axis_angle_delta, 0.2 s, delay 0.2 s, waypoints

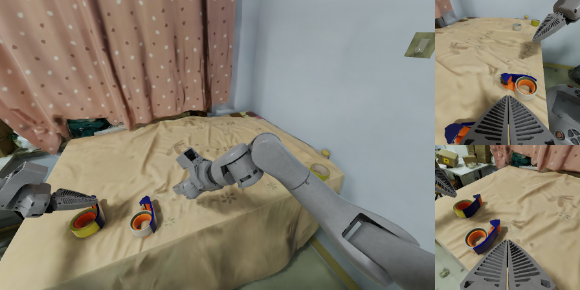R 493 179 168, 41 61 -68, 83 -56 0, 0. L 440 451 163, 42 -61 -67, -82 -57 0, 0. Base. Camera 48 25 645, 84 0 -55, 0 -100 -1

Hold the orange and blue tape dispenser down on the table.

right position: 0.0 0.0 -0.1; rotation: 0.19 0.75 0.63 0.5
left position: 0.1 0.0 0.0; rotation: 0.40 -0.17 0.90 0.2
base: 0.7 0.7 -0.3
